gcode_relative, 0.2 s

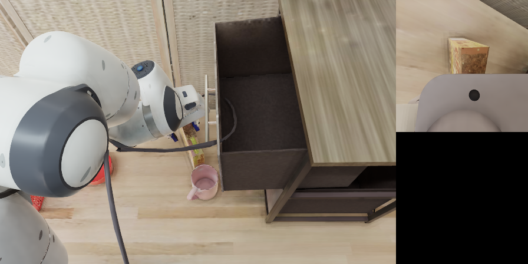R 467 -167 105, 1 -28 -96, 35 -90 26, 63. Camera -1 -251 889, 51 5 -86, 2 -100 -4

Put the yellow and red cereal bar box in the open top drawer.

G91 G1 X-0.7 Y2.4 Z1.0 A0.3 B0.0 C0.0 S58.1
